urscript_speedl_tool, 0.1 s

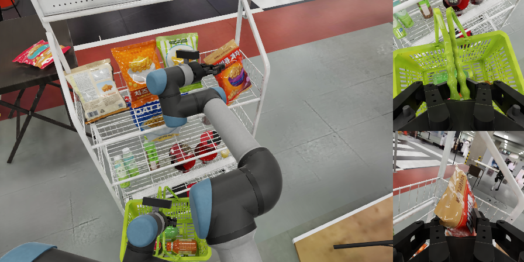R 72 618 841, 72 26 64, 69 -35 -63, 38. L -131 955 381, 7 88 46, 99 0 -15, 0. Camera 1656, -1 77 64, 100 1 0

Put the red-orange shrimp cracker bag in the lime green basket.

speedl(in_tool([0.021, 0.001, -0.022, 0.00, 0.00, 0.00]), a=5) # right
rq_move(146) # right
speedl(in_tool([0.000, 0.000, 0.000, 0.00, 0.00, 0.00]), a=5) # left
rq_move(254) # left
